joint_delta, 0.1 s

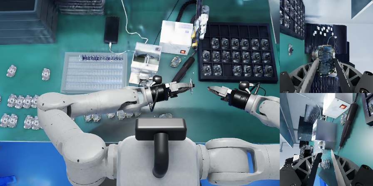R joints -93 14 42 -108 128 17 46, 325 -252 172, 48 80 -35, 1 -41 -91, 25. L joints 39 -51 9 -103 -140 3 -27, 323 -157 197, 21 -98 7, -1 7 100, 36. Camera -45 48 1195, 32 0 -95, 1 -100 0

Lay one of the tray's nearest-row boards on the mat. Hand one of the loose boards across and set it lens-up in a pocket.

R497431502517514534559501 L500500500500500500500487
